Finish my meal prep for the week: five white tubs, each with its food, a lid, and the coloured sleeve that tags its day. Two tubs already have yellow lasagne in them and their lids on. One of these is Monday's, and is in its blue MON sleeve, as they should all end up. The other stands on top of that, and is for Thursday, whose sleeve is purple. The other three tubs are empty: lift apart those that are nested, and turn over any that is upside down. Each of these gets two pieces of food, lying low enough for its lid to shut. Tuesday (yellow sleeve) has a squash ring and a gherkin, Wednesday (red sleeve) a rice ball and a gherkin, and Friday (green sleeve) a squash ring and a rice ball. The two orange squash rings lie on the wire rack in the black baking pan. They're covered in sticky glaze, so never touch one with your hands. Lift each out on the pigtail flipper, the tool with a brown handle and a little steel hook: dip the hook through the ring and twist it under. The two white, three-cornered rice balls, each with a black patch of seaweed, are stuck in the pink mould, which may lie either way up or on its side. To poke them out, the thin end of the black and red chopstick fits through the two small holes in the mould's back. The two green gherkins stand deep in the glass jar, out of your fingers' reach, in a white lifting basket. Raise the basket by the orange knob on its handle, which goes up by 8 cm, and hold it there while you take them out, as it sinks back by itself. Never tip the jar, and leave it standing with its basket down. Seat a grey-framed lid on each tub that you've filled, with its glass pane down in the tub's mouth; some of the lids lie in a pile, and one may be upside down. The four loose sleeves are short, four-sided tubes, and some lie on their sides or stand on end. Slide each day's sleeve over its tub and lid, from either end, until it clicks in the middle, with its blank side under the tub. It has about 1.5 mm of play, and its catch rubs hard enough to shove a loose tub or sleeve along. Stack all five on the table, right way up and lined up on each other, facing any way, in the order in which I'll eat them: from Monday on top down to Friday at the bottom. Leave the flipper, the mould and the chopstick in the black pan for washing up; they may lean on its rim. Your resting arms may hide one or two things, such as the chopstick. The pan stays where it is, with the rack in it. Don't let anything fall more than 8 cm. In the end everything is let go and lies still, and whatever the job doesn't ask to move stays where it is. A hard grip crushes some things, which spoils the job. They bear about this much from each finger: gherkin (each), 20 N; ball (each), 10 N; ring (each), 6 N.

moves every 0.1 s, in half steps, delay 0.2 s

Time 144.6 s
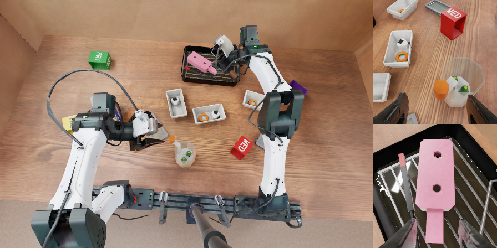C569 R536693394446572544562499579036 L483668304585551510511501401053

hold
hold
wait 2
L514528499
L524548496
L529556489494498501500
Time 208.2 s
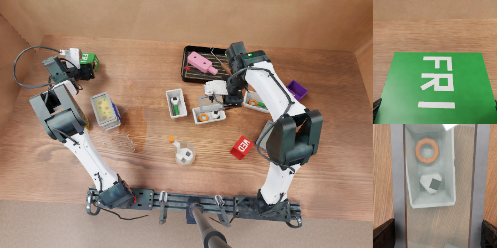C569 R538687342481598503488495599069 L391704404508547588600501490081

R502516498498492504490
R502514498498492504490
R502514500500492504490
R502516498500492504490
R500510496498494504490
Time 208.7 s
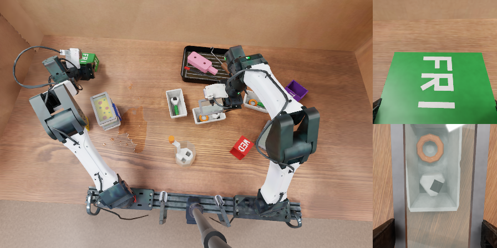C569 R539692342481598502483495598069 L391704404508547588600501490081

R500504496498496504490
hold
hold
hold
hold
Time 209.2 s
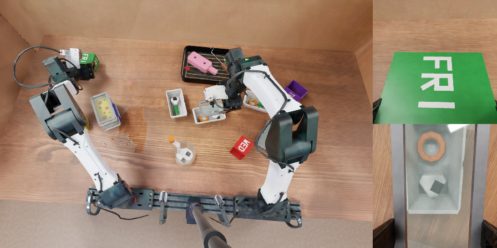C569 R539693342481598501481495598069 L391704404508547588600501490081

hold
hold
hold
hold
hold
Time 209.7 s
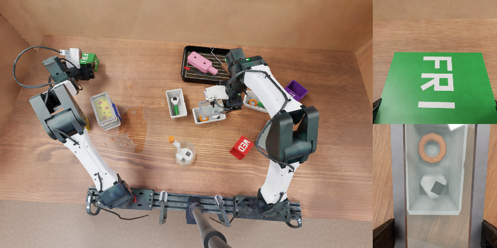C569 R539693342480598500480495598069 L391704404508547588600501490081

hold
hold
R496516502500500500509
R494532503
R492538499
R487538493
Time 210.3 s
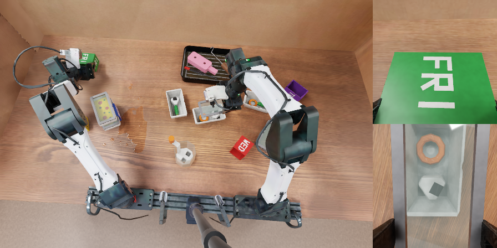C569 R538695343479598502480494598070 L391704404508547588600501490081

R483532494
R483528494
R483522494
R481520490
R479520490
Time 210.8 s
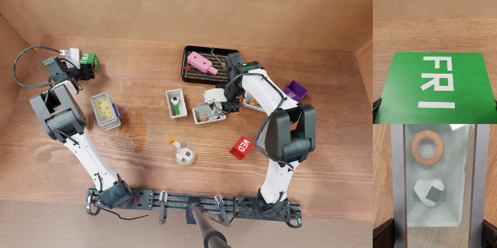C569 R538700343479598502480494598070 L391704404508547588600501490081

R479518490
R479516490
R481518490
R483516492
R487512493
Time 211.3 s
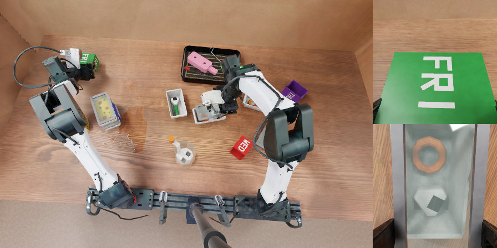C569 R536702342479598502480494598070 L391704404508547588600501490081

R489510495
R489508495
R489508495
R489508495
R492508497
R496504498
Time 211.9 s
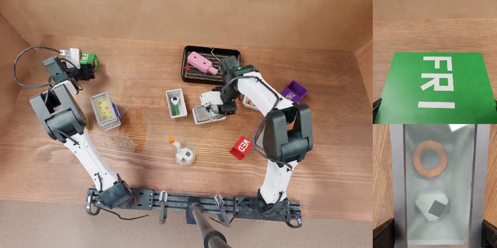C569 R535703341479598501480495598070 L391704404508547588600501490081

hold
hold
hold
R498500500
R496500498
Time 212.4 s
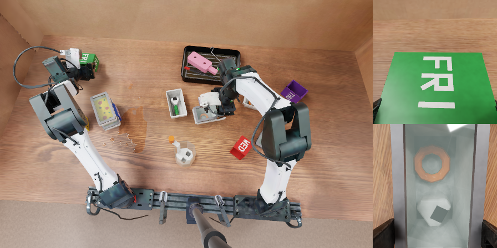C569 R534703341479598500481496598070 L391704404508547588600501490081

R496502496
R497504494
R497504492
R497502492
R497500492
R499498494
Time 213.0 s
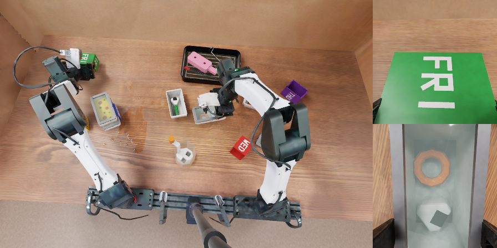C569 R533704341479598500481496598070 L391704404508547588600501490081

R502498496
R502498496
R502496496
R502496498
R500494500
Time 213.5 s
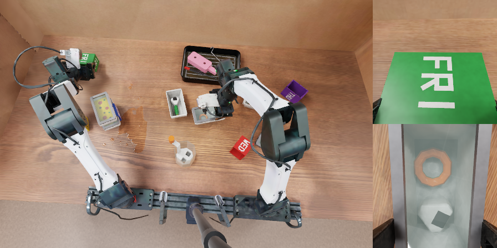C569 R533705340479598500481496598070 L391704404508547588600501490081

R502494500
R502494500
R502494500
R500492502
R500492502
R500494502
R500494502
R500494502
R500494502
R500496502
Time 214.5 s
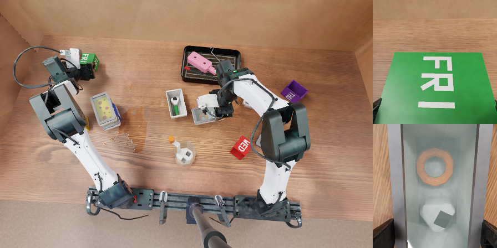C569 R533705340480598500481496598070 L391704404508547588600501490081

hold
hold
hold
R500498500500500502522
R500498500500500502522
R500500500500500502511
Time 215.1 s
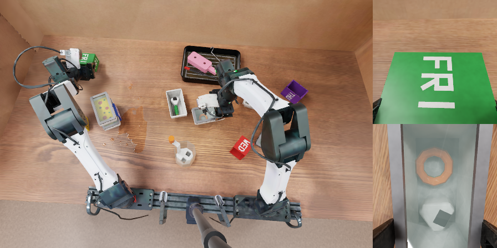C569 R533704340480598500481496598080 L391704404508547588600501490081

hold
R500504500
R500504500
R518482502494500517500
R537460506489500531500
R548438513488498543500
R543422528495498551500
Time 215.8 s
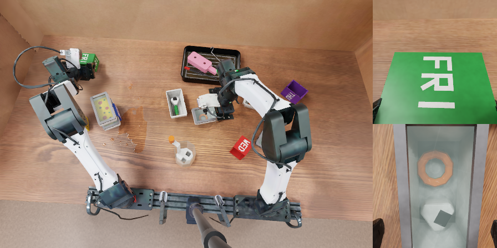C569 R535703338474597495482500598091 L391704404508547588600501490081

R521440526500494544500
R506466521501492534500
R500488516499492526500
R501498514496494522500
R507504513496496520500
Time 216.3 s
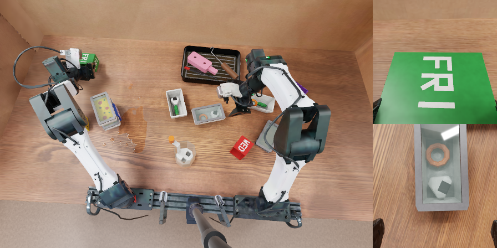C569 R543690341452588493482498598091 L391704404508547588600501490081

R509506513495498515500
R503506514497498510500
R499510512497498506500
R499512510
R501514510
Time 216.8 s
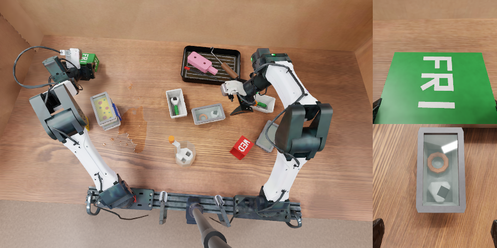C569 R544689341446584492481498598091 L391704404508547588600501490081

R501514512
R503512508
R502506504
hold
hold
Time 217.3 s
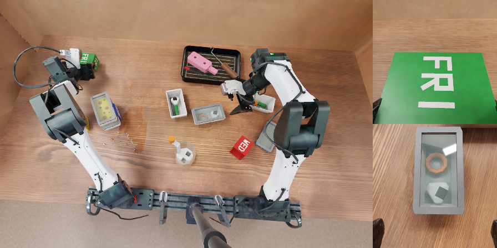C569 R544691342445583490481499598091 L391704404508547588600501490081

hold
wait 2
R494522499
R489538495
R485548489498498500500
R486552479492498499500
